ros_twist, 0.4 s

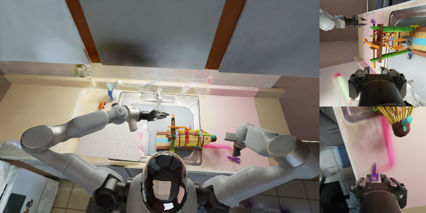R 289 -437 87, -2 -13 -99, 97 -23 1, 27. L 428 -2 269, 28 -84 -47, -3 48 -87, 29. Camera -95 11 1228, 52 3 -85, 6 -100 1

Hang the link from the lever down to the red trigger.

right_twist: {linear: {x: -0.005, y: -0.018, z: -0.019}, angular: {x: -0.03, y: -0.01, z: -0.03}}
right_gripper: {position: 0.027}
left_twist: {linear: {x: 0.000, y: 0.000, z: 0.000}, angular: {x: 0.00, y: 0.00, z: 0.00}}
left_gripper: {position: 0.031}
